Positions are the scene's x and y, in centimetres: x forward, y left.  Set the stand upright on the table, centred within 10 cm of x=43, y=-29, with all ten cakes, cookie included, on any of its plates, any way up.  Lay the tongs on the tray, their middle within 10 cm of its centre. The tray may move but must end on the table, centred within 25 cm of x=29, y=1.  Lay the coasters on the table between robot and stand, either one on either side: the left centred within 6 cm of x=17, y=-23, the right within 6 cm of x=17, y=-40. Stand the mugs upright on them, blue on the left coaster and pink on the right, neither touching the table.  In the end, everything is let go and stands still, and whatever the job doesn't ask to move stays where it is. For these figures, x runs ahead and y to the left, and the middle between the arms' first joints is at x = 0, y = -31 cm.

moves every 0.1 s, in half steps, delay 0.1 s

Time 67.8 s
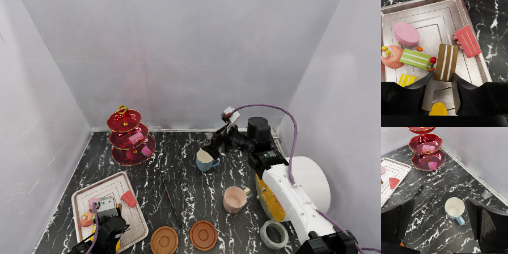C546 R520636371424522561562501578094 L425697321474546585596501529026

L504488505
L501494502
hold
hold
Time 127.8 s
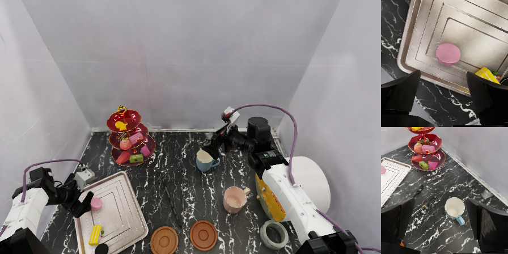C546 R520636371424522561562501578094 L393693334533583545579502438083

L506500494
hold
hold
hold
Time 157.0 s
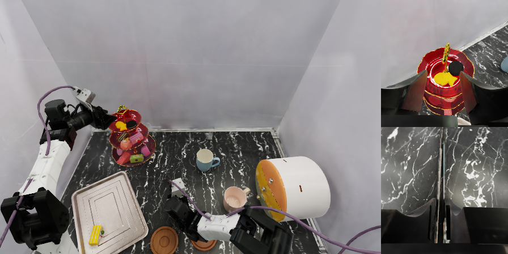C546 R486708340471555578594500535017 L418632403557514581582500442057

R497414503
R487408512506500506490
R481416519510502512490
R479428521512502513490
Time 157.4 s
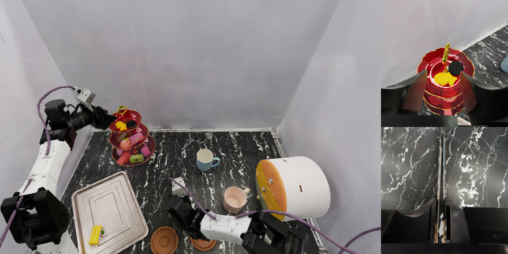C546 R488704338472560575593497536017 L418632403557514581582500442057

R479434521512504513490
R476436524513504515490
R474434525515504516490
R473430527516504518490
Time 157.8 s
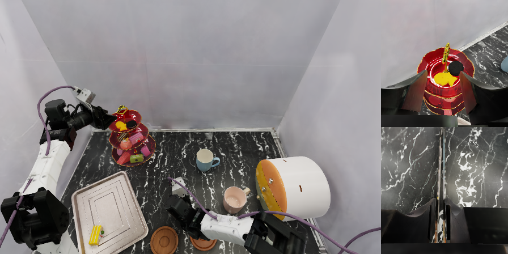C546 R488704338473561575593496537017 L418632403557514581582500442057

R474434525515504516490
R481448520512504513490
R490470516509504508490
R499492509505504503490
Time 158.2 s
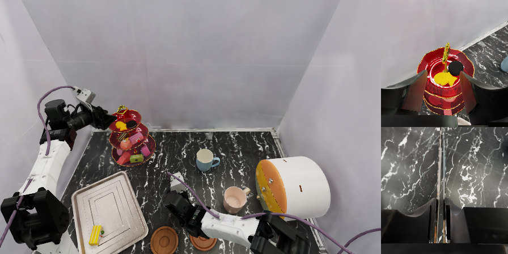C546 R485696340469554578593501536017 L418632403557514581582500442057

R503504503
R503506501
R502508499
R502508499
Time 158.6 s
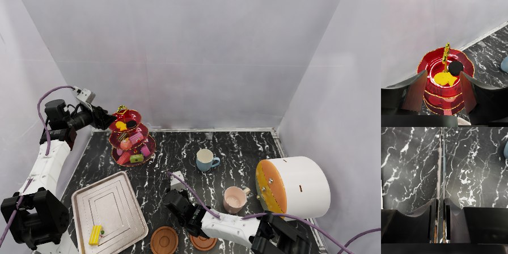C546 R485695341470553579594501535017 L418632403557514581582500442057

R502510499
R502510499
R501510497
R501510497
R501510497
R464516492497486497490
R425524488497472497490
R377522482497456497490
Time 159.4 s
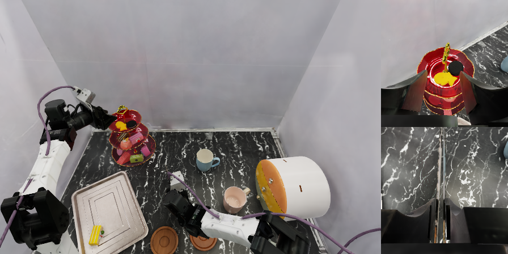C546 R483697341470554579593499536017 L418632403557514581582500442057

R341512472497444499490
R327502464496438499490
R329500461496438499490
R336506459492438496490
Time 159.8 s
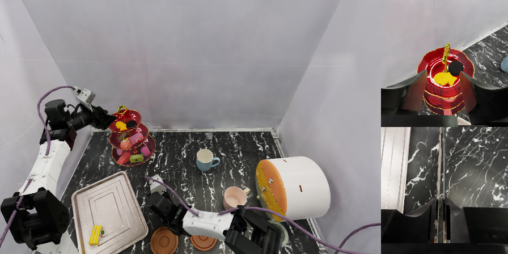C546 R459700338452555569581498558017 L418632403557514581582500442057

R346518456491440492490
R352522454491440490490
R354522453491440492490
R366520460495448497490
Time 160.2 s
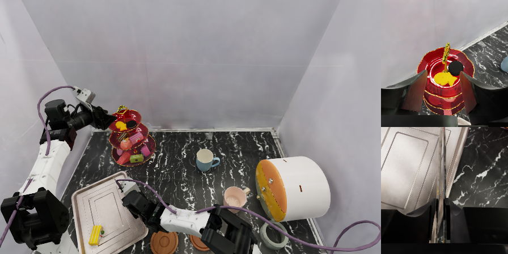C546 R434702335437555555564498576017 L418632403557514581582500442057

R379518468497456503490
R429542474497470505490
R466566479497482503490
R496568480496488501490
